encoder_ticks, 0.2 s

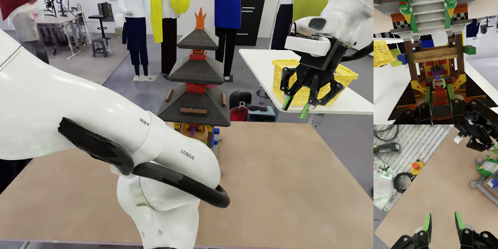R joints 40 -27 -23 -122 11 90 -110, 353 -248 315, -25 28 -93, 75 66 0, 42. L joints -44 -4 -24 -148 109 113 33, 383 10 167, 98 -10 -14, 10 99 -1, 28. Camera -101 18 577, 82 1 -57, 3 -100 2
2501,1746,1782,657,2172,3068,798,42,1546,2007,1781,360,3291,3336,2420,28

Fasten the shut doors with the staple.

2501,1746,1782,657,2172,3068,798,42,1542,2003,1776,356,3284,3330,2421,28
